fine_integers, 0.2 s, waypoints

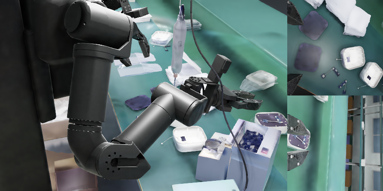R 477 -338 155, 93 -20 -30, -21 -98 0, 34. L 325 93 153, 13 -46 -88, -97 -26 -1, 98. Camera -357 -933 754, 48 71 -51, 83 -56 0
47667,-33774,15514,24278,-2538,17760,3437,32506,9340,15305,22139,-16987,5687,9813

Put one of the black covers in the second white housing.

47664,-33772,15506,24270,-2517,17761,3356,32290,9005,13687,23714,-14694,6499,9782
